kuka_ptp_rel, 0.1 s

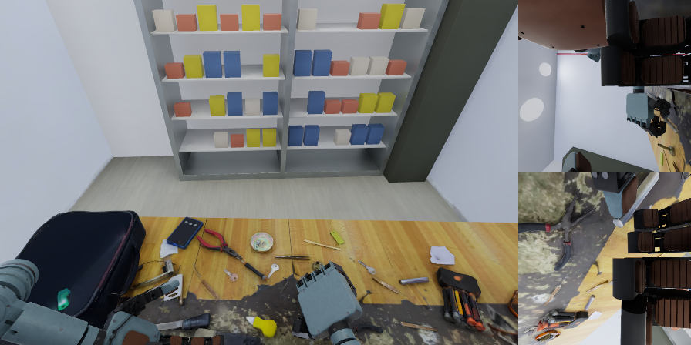R joints 116 -85 -3 104 121 86 42, 343 -157 50, 12 -51 -85, -97 12 -21, 8, tips -70 -81 99, -71 -105 108, -44 -102 97, -14 -81 61, 5 -92 52. L joints -122 -37 -38 123 -84 -61 33, 249 131 190, 22 -76 61, -40 -64 -65, 147, tips -82 47 121, -117 209 88, -92 222 82, -12 82 61, 8 92 53. Torso joints 138. Base. Camera 56 2 666, 79 0 -61, -1 -100 0

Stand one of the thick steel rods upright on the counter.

R: PTP_REL {A1 1.64, A2 0.64, A3 1.43, A4 1.89, A5 5.04, A6 0.21, A7 -5.94}
R: GRIP(6.6)
L: GRIP(146.7)
